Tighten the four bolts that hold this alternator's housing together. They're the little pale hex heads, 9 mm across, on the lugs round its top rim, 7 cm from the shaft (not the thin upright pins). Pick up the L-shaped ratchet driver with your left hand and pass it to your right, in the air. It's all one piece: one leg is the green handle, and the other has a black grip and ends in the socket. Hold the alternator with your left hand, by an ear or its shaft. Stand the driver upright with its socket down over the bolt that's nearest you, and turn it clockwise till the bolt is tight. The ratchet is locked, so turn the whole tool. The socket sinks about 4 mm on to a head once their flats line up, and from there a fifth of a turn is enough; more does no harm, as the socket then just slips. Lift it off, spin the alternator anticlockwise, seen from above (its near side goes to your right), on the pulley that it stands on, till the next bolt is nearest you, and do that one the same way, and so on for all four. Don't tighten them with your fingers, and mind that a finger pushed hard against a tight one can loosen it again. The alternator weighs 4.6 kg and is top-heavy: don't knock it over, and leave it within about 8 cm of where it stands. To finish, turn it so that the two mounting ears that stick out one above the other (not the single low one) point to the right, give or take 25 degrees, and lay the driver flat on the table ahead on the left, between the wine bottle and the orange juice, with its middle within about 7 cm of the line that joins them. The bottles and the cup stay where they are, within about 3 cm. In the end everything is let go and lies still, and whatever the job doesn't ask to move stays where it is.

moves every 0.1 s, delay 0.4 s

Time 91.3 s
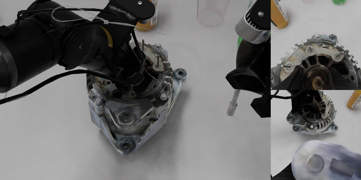C558 R530610325450579535557500582025 L498642353540584537566502424039

L507496493500524494500
L506496494499513496461
L505496495498506497461
L504497497498502498475
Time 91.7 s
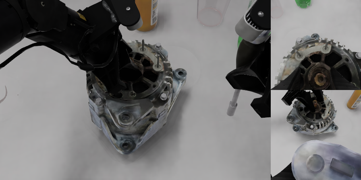C558 R530610325450579535557500582025 L498642353555581520530503405039

L503497499498501498487
L503497499498500498487
L502497500498500498487
L502497502499496498490
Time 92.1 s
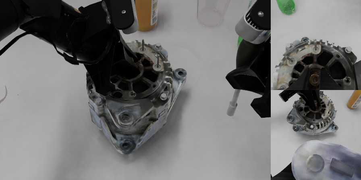C558 R530610325450579535557500582025 L499642351560580511515502401014

L502497504499491498490
L500497507499481498490
L498498511499471497490
L497497510500464497490
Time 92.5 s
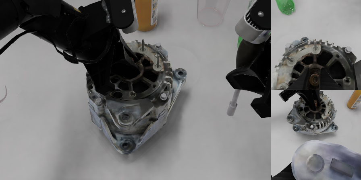C558 R530610325450579535557500582025 L499642351560579510514501401014

L496497510500462497490
L494497509501461497490
L493497509501462497490
L493497507501464497490
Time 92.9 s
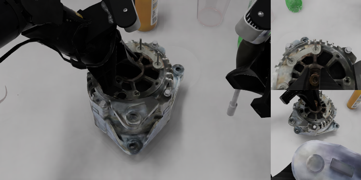C558 R530610325450579535557500582025 L499642351558579518530500405014

L491497507501466497490
L490497506501467497490
L490497505501468497490
L490497504501466497490
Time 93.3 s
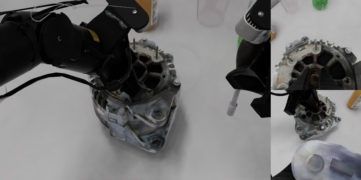C558 R530610325450579535557500582025 L500642351547580538562501422014

L490498502500465497490
L490498501500463497490
L490497500500462498490
L491497498499461498490
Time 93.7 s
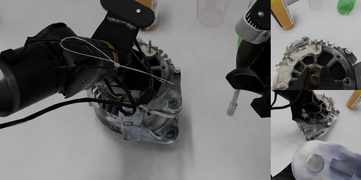C558 R530610325450579535557500582025 L498642352530579554587501451014

L491497497499461498490
L492498496500463498490
L492497495500464498490
L492497495500471498490
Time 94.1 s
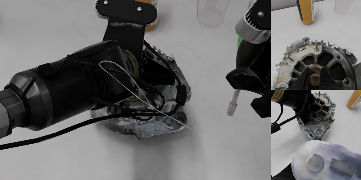C558 R530610325450579535557500582025 L497642352512578561598500481014

L492498496501478498490
L493497498501486498490
L493497499501490499490
L498497501501492499527
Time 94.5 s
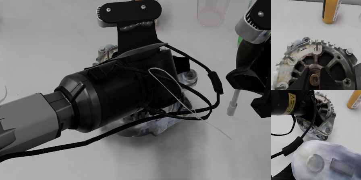C558 R530610325450579535557500582025 L497642351490579561599500516014

L503497503501494499527
L503497504501496499520
L501498501
L499498500
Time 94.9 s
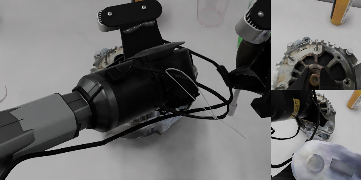C558 R530610325450579535557500582025 L497642350483579559596500527016

L498498499
L498498499
L498499499
L498499499
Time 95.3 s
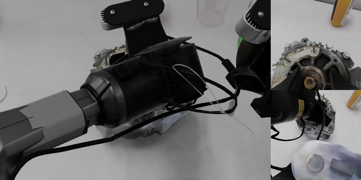C558 R530610325450579535557500582025 L498641351482579559595498531039

hold
hold
hold
hold
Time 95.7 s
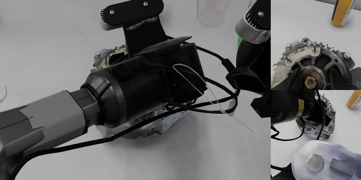C558 R530610325450579535557500582025 L498641351482579559595499531039

L501492498501501499505
L501485495502501498505
L499468489498504491500
L496455483494507485500
R488502498498496503490 L493451480488511478500
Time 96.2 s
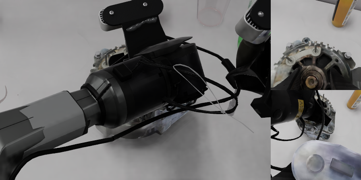C558 R530610325450579535557500582025 L498641351482579559595498532040

R477505496497491506490 L492452480485514474500
R456509494496483514490 L493458482485517471500
R441513492495476521490 L495461482486518470500
R430515490496475529490 L496464484490519469500
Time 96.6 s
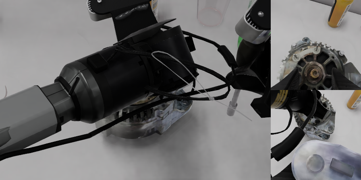C558 R530610325449579535557500582025 L497631347492582556595490529043

R428514489497477533490 L497465484494519467500
R426513489498481533490 L499467486498517465488
R424511490500484532490 L501467489501514464488
R439508491501488524490 L505473493504511465494
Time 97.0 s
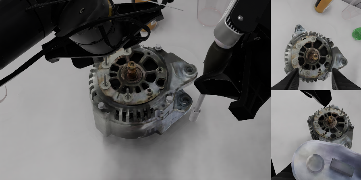C558 R517613324432570522541511591025 L492617341524589539592466520043

R455505491501492516490 L507477496505508466500
R475501492500494509490 L510485501505504473500
R487498493499496505490 L510491505504502480500
R494497494499497503490 L507493506503500488500
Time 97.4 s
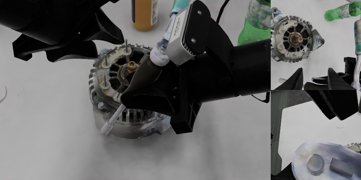C558 R494619323410543507517521596025 L491608335561576524576436509032

R495496493499497502490 L502495506503499494500
R496496493499497502490 L500497507503498497500
R496496493499496502490 L499498507502498498500
R496497493499497502490 L499498507502498498500
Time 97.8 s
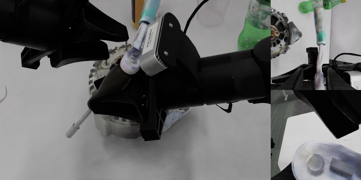C558 R486621323406535504512521597025 L494605333580556519556418505032

R497497494499497502490 L499498506502498498500
R498498496 L499499505
R499499498 L499500504
hold
